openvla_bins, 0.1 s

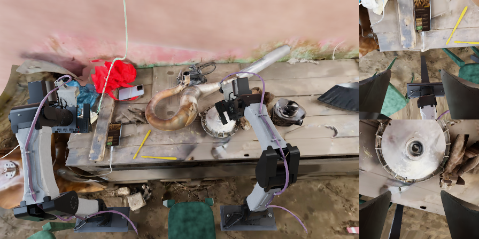R 237 -11 956, -10 7 99, 91 -39 12, 86. L -376 32 766, 3 3 100, 100 1 -3, 87. Camera 981, -2 -51 -86

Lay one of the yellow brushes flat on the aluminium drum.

111 137 125 126 122 114 251 128 128 128 128 128 128 255
